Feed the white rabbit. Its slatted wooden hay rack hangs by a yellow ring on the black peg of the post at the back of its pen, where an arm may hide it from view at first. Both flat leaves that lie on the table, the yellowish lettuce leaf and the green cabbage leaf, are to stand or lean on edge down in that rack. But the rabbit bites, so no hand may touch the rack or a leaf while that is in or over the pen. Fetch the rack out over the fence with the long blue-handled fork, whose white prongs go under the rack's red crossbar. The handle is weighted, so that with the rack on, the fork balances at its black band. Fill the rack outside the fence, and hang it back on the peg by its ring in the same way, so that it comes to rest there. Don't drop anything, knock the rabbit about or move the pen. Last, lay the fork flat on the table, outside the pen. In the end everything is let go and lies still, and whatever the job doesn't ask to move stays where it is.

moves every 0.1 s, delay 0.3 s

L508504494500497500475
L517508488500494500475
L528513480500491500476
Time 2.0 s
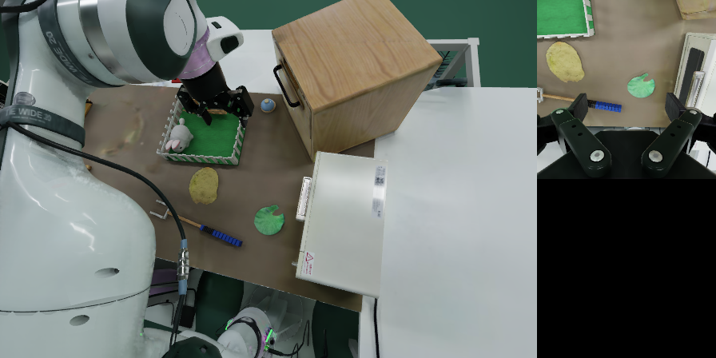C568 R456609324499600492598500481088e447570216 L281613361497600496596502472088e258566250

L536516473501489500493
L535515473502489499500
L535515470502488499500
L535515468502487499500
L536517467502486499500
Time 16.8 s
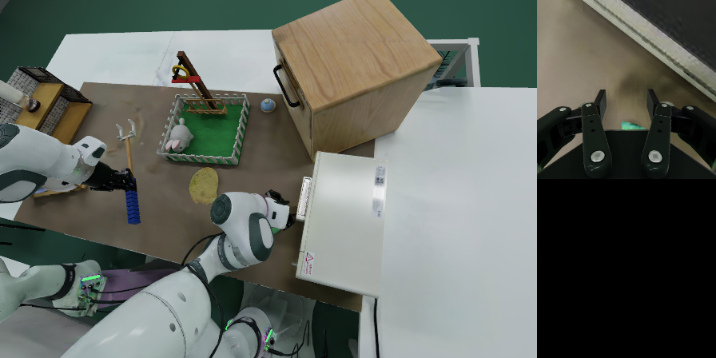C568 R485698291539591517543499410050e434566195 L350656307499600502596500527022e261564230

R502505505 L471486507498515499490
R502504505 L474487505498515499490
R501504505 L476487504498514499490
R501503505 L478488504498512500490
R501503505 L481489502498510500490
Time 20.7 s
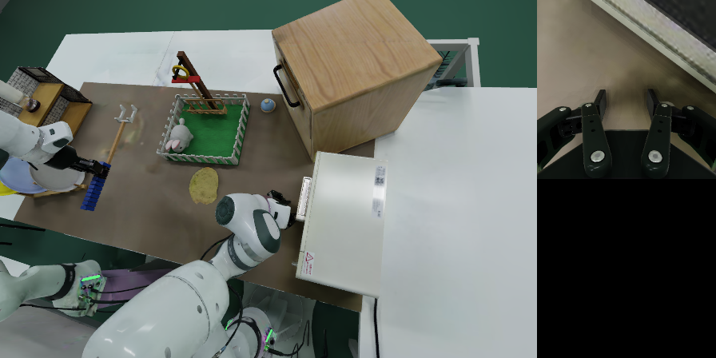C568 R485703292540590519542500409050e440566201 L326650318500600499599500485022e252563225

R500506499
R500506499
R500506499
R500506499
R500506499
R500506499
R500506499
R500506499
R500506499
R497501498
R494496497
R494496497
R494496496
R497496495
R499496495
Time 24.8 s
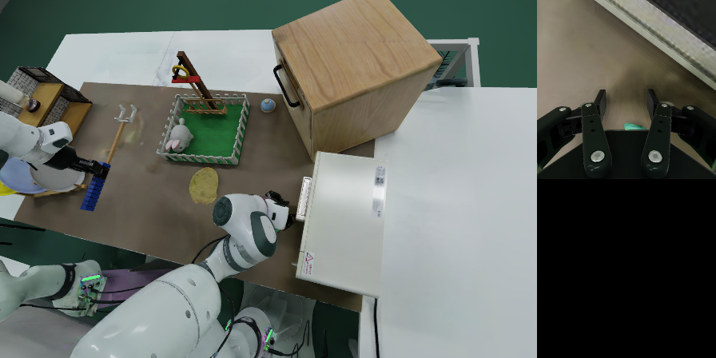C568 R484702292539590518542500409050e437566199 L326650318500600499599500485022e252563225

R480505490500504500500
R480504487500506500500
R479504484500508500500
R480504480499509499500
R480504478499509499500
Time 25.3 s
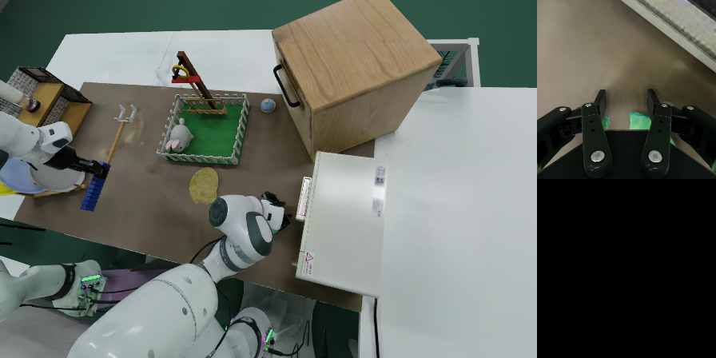C568 R480703291538591519543501410050e436566199 L326650318500600499599500485022e252563225

R480504478498509498500
R480504478498508498500
R481504478498508498500
R481503479499507498500
R481504479499507498500
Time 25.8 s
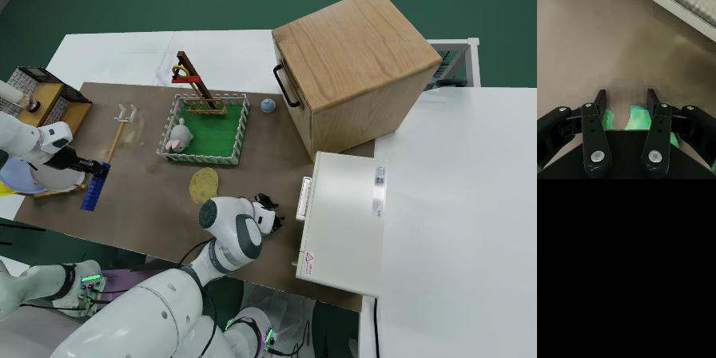C568 R473703289538591517538502408050e432566196 L326650318500600499599500485022e252563225

R481504479498506498500
R481504479498506498500
R481503480498505498500
R481503481499505498500
R481503481499505498500
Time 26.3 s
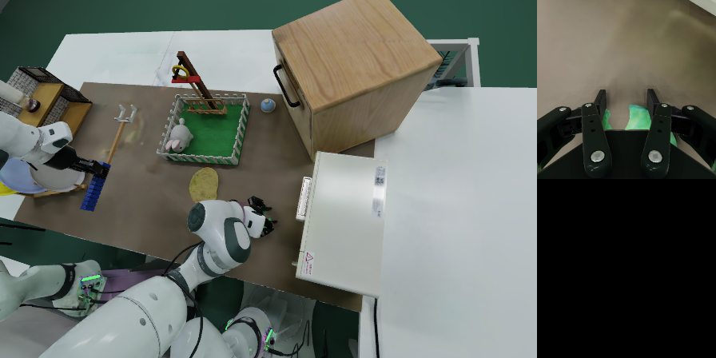C568 R466703286538591516534502406050e427567192 L326650318500600499599500485022e252563225

R481504480498505498500
R481504481498505498500
R482503481498505497500
R482503482499505497500
R482503482499504498500e495502486
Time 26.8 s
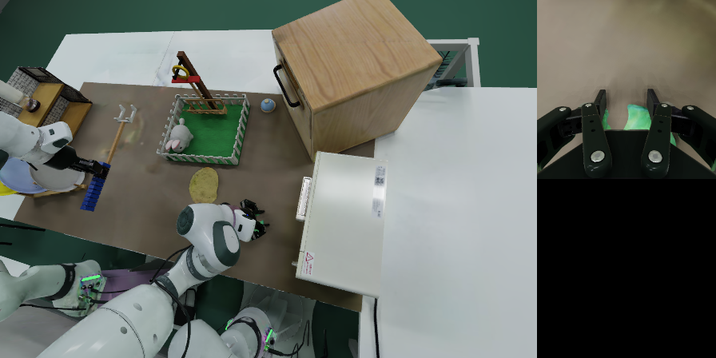C568 R459703284538591515533502405050e425567188 L326650318500600499599500485022e252563225

R482503482499504498500e496502486
R483503482499504498500
R484503482499505498500
R484503482499505498500
R484503483499504498500
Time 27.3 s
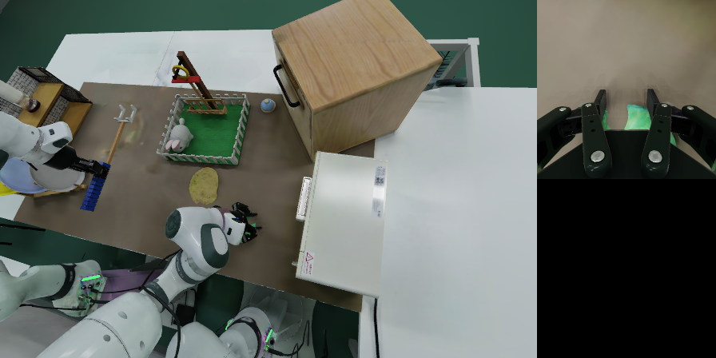C568 R452703281539591515532502405050e423568184 L326650318500600499599500485022e252563225

R484503483499504498500
R483503483499504498500
R483503483499504498500
R483502483499504498500
R483502483499504498500
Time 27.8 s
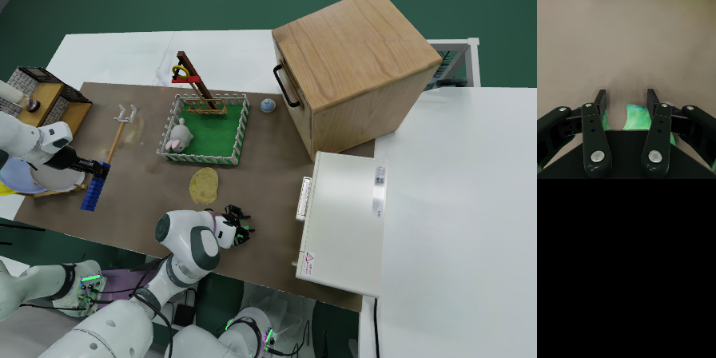C568 R446703279539591514531502405050e423568181 L326650318500600499599500485022e252563225

R483503483499504498500
R483503484499503498500
R483502484499503498500
R483502484499503498500
R484502484499504497500
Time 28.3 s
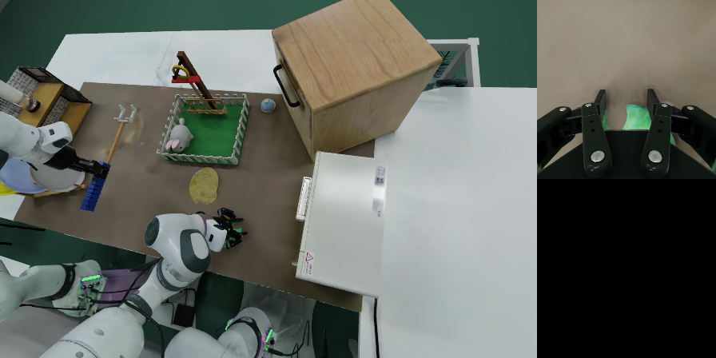C568 R439703277538591514531502405050e422568178 L326650318500600499599500485022e252563225

R483502485499504497500
R483502485499504498500
R482502486499503498500
R482502486499503498500
R481502486499503498500
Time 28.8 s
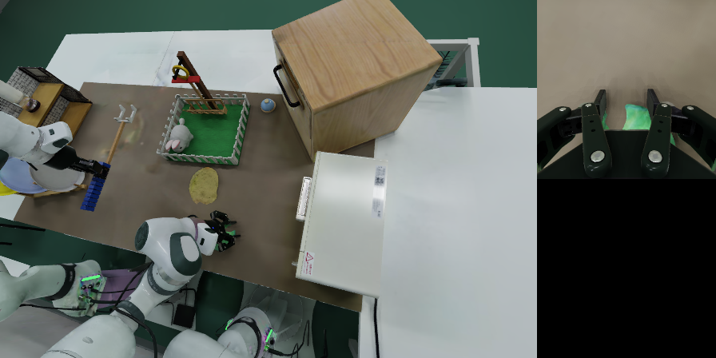C568 R432703274539591514532502405050e422569175 L326650318500600499599500485022e252563225

R480502486499503498500
R481502486499503498500
R481502487498503498500
R481502487498504498500e503499500
R480502487498503499500
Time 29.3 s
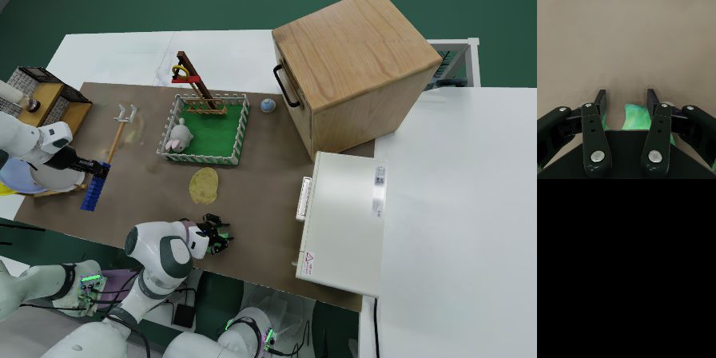C568 R426703272539591515533502405050e422569173 L326650318500600499599500485022e252563225

R479502487498503499500
R485502489498503499500
R486503489498504499500
R487503489498504499500
R487503489498503499500
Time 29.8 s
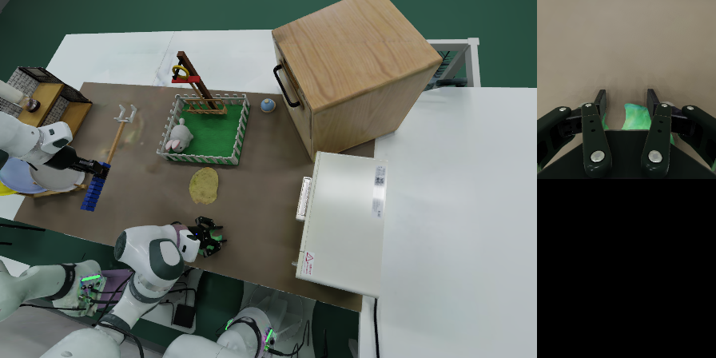C568 R420702270539591516534502406050e422569172 L326650318500600499599500485022e252563225

R489503490498503499500
R490503490498503499500
R490503490498504498500
R490503490498504499500
R489503490498504499500
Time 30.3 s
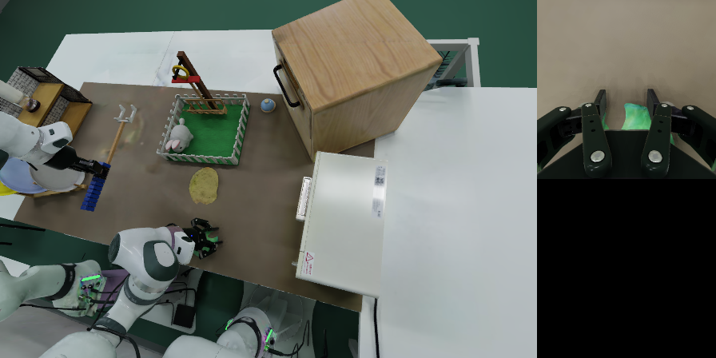C568 R416702269539591516534502406050e422569171 L326650318500600499599500485022e252563225

R490502490498503499500
R491503491498503499500
R493503491498504499500
R495503491498504499500
R496503492498504499500
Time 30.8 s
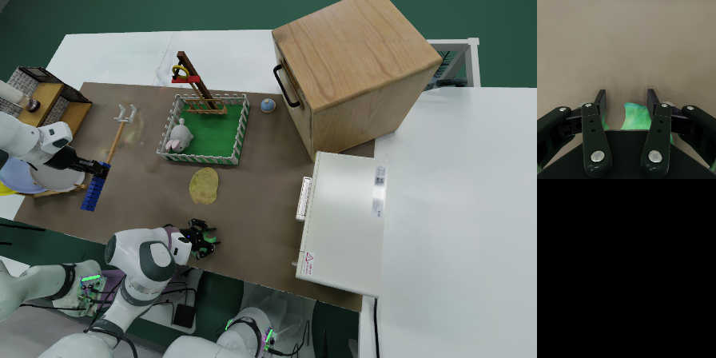C568 R414702269539591516535502406050e422569171 L326650318500600499599500485022e252563225

R496503492498504499500
R497503492498504499500
R497504493498503499500
R498504494
R499504495
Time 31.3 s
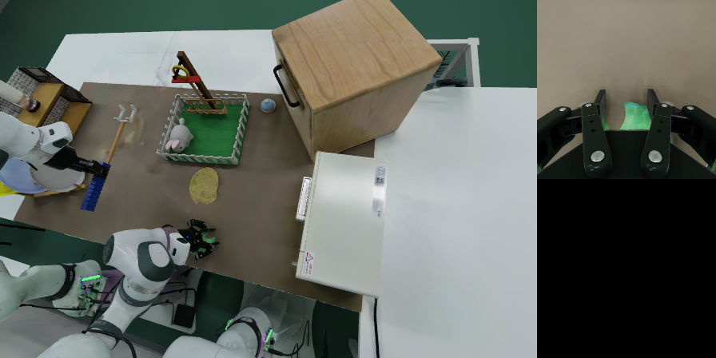C568 R413702268539591515534501406050e422569171 L326650318500600499599500485022e252563225

R500504496
R500504497
R500504497
R500504497
R500503497
